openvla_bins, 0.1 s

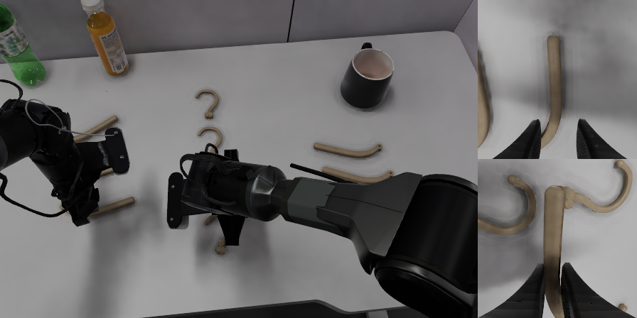R -1 73 704, 14 21 97, -1 -98 22, 12. L -252 68 705, -1 50 87, 31 82 -47, 27. Camera 714, 0 -49 -87

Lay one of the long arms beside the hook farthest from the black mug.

111 141 122 128 123 123 0 128 128 128 128 128 128 67
